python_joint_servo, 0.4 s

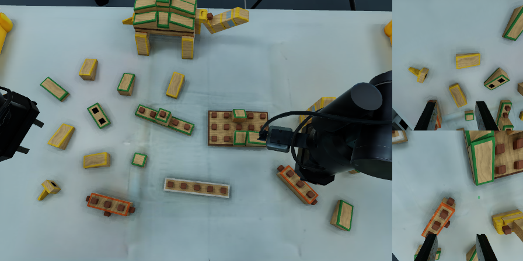R joints -53 -72 61 -122 -58 71 -96, 251 -234 108, 0 1 -100, 97 -26 0, 47. L joints -23 71 -13 -118 64 88 -18, 279 333 152, 0 0 -100, 94 -34 0, 47. Camera 154 0 623, 29 0 -96, 2 -100 1
right.servo_j([-0.930, -1.258, 1.070, -2.138, -1.007, 1.238, -1.683])
right.gripper.move(0.047)
left.servo_j([-0.403, 1.239, -0.219, -2.059, 1.117, 1.533, -0.317])
left.gripper.move(0.047)

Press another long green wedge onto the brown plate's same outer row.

right.servo_j([-0.635, -1.554, 0.942, -2.084, -1.115, 0.943, -1.646])
right.gripper.move(0.048)
left.gripper.move(0.048)
